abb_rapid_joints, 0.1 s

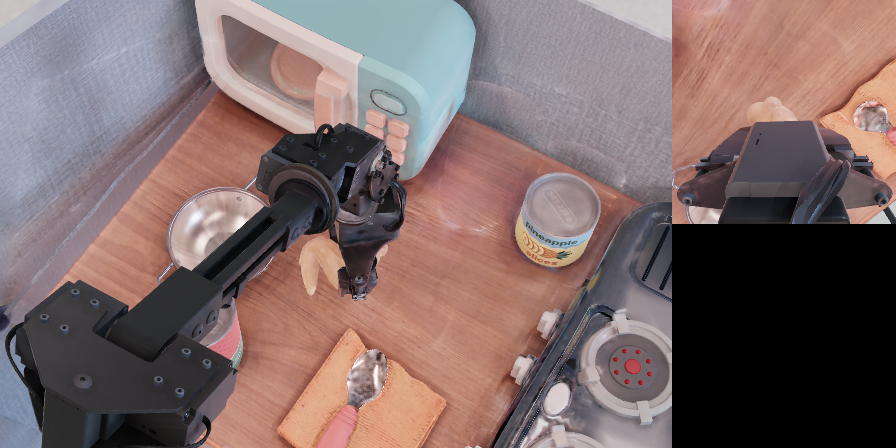R joints 4 27 0 1 63 51, 376 28 63, -1 0 -100, -74 -67 1, 45. Camera 42 -180 841, 40 26 -88, 55 -83 0
MoveAbsJ [4.4,26.6,0.3,1.2,63.1,51.1], vmax, fine, tool0;
g_MoveTo 45.5;

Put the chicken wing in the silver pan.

MoveAbsJ [10.7,25.9,1.1,0.8,62.8,56.2], vmax, fine, tool0;
g_MoveTo 1.2;
